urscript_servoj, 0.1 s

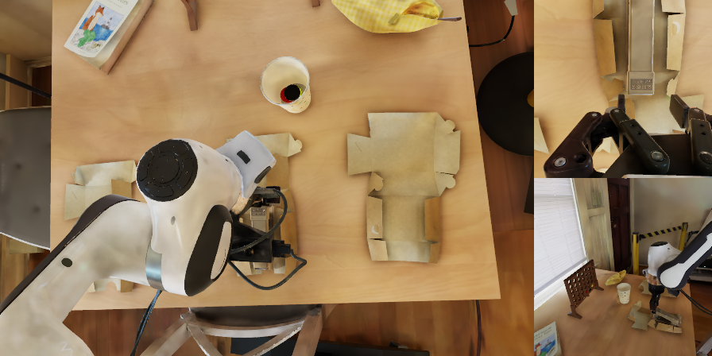R joints 30 19 -27 -133 17 148 -10, 512 18 80, -3 0 -100, -1 100 1, 56. Camera 459 -200 848, 12 24 -96, 2 -97 -24
servoj([0.5286, 0.3326, -0.4752, -2.3257, 0.2887, 2.5839, -0.1745])
rq_move(91)

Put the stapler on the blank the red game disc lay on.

servoj([0.5466, 0.2954, -0.4903, -2.3690, 0.2758, 2.6166, -0.1664])
rq_move(92)
